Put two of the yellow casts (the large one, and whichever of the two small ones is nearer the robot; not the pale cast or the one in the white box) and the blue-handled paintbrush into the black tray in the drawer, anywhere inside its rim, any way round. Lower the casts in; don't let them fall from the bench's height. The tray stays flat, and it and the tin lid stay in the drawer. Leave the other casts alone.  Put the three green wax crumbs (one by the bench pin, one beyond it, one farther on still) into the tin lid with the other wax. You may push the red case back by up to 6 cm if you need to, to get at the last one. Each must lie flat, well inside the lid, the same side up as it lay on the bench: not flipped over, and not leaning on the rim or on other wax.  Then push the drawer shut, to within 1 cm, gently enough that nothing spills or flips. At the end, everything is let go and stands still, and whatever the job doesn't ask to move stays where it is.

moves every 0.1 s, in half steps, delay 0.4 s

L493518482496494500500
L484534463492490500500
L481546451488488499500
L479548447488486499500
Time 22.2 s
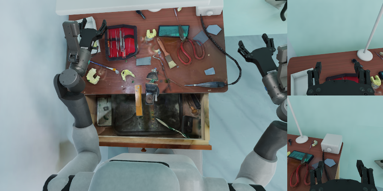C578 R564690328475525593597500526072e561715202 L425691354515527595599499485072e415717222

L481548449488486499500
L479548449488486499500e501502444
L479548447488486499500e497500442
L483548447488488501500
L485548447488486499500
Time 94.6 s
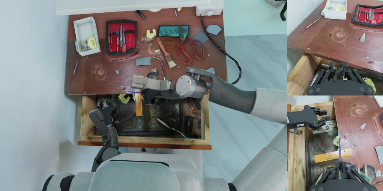C578 R468715285433574507510500600006e589661258 L421735282470539587595500532020e396692160

R549518447498488500495
R532512464498494498495
R528520465500494498495
R534532456500490500495
R541540444496490500495
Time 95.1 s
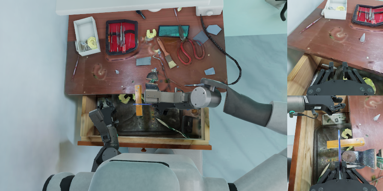C578 R480719273433574500500500600006e598658247 L421735282470539587595500532020e396692160

R524526465498494498495
R505538476
R495560480498496498495
R493574474496496498495
R497548484e494528502
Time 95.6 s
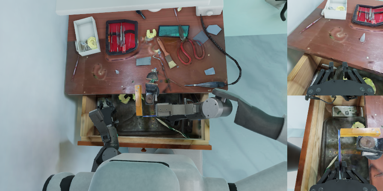C578 R487724264433574496494499600006e603657239 L421735282470539587595500532020e396692160

R493548488e490532505
R484560493
R483574489498498498495
R491550489
R490550491
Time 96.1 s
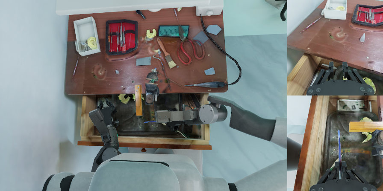C578 R485738260434575495491499600006e601663241 L421735282470539587595500532020e396692160

R484564493
R483576487498500496495
R491550489
R484546491e478538503
R472560495e468548506
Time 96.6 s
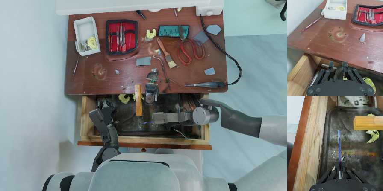C578 R481750259434575495490499600006e597670244 L421735282470539587595500532020e396692160

R466568492
R480544495
R476540495
R466544498
R464542494
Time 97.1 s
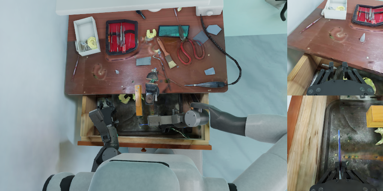C578 R474766258435576495490499600006e589680248 L421735282470539587595500532020e396692160

R474536497
R480528497
R488526497
R490522495
R492522496
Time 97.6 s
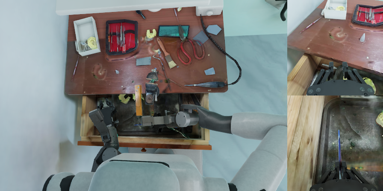C578 R468774257436576494490499600006e581687251 L421735282470539587595500532020e396692160

R494518496
R496518496
R494516496e490516491
R494516496
R496514498
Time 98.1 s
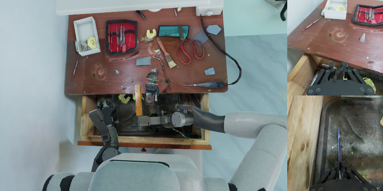C578 R464779257436576494491499600006e577691251 L421735282470539587595500532020e396692160

R498508498498498498514
R500504498498498498512
R500502500500500500508
hold
hold
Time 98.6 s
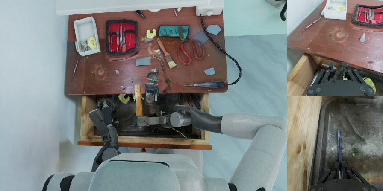C578 R463782257436576494490499600007e575693251 L421735282470539587595500532020e396692160

R502504498
R502504498
hold
hold
hold
R514476501
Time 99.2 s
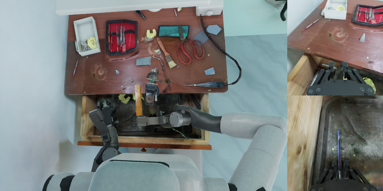C578 R462782257436577494490500599016e575692251 L421735282470539587595500532020e396692160

R526452503
R546428506500504508483
R562416503501508514483
R574418502501510516493
R572418500499510520500
R576422500499510518500e574434418
R576422500499512518500e565432413
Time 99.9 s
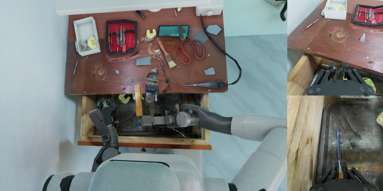C578 R470773257434575495492500600003e584686247 L421735282470539587595500532020e396692160

R575424490501516518500
R577430480501518518500
R562452461499524514500
R549474449500528508500
R529484447498520508500
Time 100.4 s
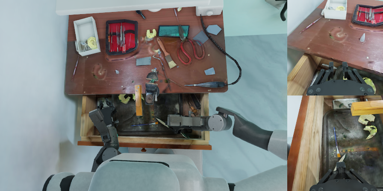C578 R490752258422562503503499600000e604669229 L421735282470539587595500532020e396692160

R523492443498522506500
R523496437502528504500
R515500441498522504500
R517500441496522506500
R521498437500528506500
